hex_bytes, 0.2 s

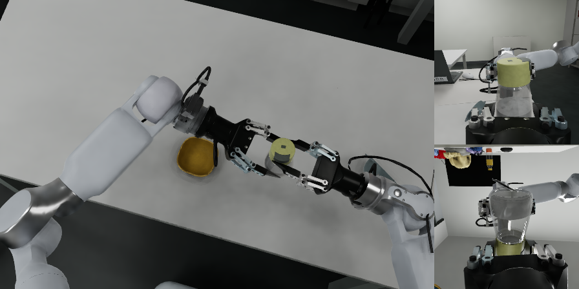R 126 1014 320, -90 -27 34, -35 0 -94, 48. L 135 1075 316, 88 25 -40, -42 1 -91, 62. Camera 1272, 0 95 31, 100 0 0

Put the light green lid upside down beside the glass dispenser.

7DD80781280C806802F5E7DE808805800800800C32
